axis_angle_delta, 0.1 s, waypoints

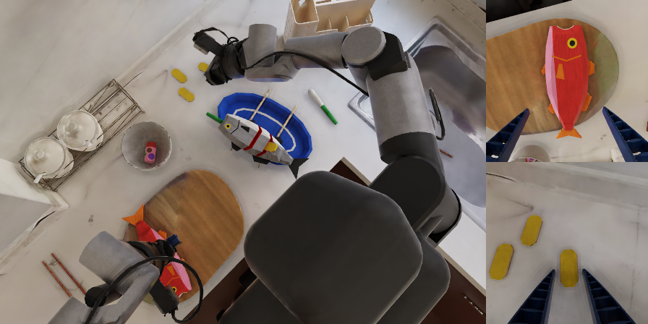R 562 -252 190, 55 17 -82, 29 -96 0, 38. L 264 201 298, 0 0 -100, 19 98 0, 99. Camera 141 30 1240, 15 -15 -98, -70 -71 0

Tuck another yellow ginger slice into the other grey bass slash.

right position: 0.0 0.0 -0.3; rotation: -0.03 0.95 -0.32 0.1; gripper: 3.8
left position: 0.0 0.0 0.0; rotation: -0.19 -0.50 0.85 0.5; gripper: 9.9
